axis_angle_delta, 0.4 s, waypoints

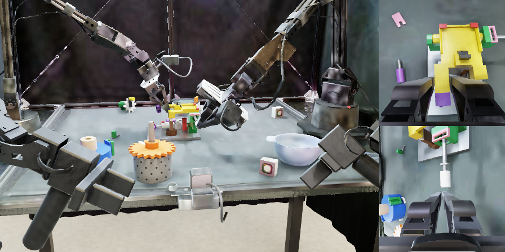R -97 -41 85, 33 58 -74, 0 -79 -61, 0. L 89 42 79, -2 -54 -84, -100 3 1, 16. Camera -1022 106 369, 95 -11 -30, -12 -99 0

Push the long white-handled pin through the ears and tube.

right position: 2.0 -0.2 0.0; rotation: -0.18 -0.29 -0.94 0.6
left position: 0.2 0.1 -0.1; rotation: 0.38 -0.39 -0.84 0.7; gripper: 0.0
